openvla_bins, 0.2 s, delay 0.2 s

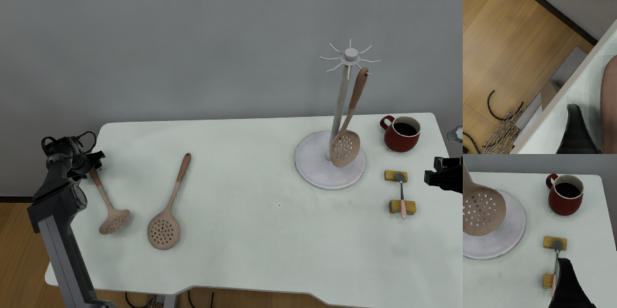R 393 16 567, 12 -27 95, 99 -3 -14, 37. L -474 57 1080, -4 30 95, 82 -53 20, 47. Camera 877, -14 -54 -83

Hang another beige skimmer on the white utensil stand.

128 128 128 128 128 128 96 128 128 128 127 127 128 7
